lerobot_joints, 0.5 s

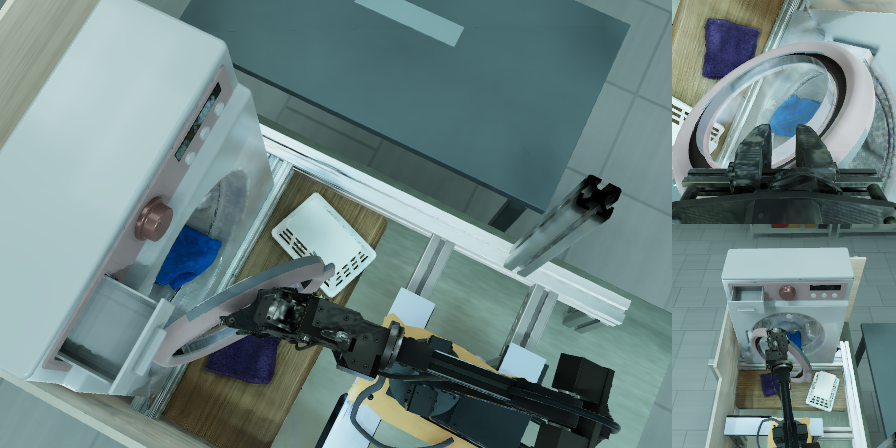R joints 8 -37 32 8 66 68, 213 53 320, 45 15 -88, 77 44 46, 19. Camera 86 94 1147, 11 -22 -97, -89 -46 0
{"j1.pos": 7.8, "j2.pos": -36.7, "j3.pos": 31.9, "j4.pos": 7.6, "j5.pos": 65.9, "j6.pos": 67.7, "grip.pos": 35}

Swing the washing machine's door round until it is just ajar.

{"j1.pos": 5.0, "j2.pos": -35.4, "j3.pos": 31.4, "j4.pos": 9.7, "j5.pos": 65.3, "j6.pos": 64.5, "grip.pos": 35}
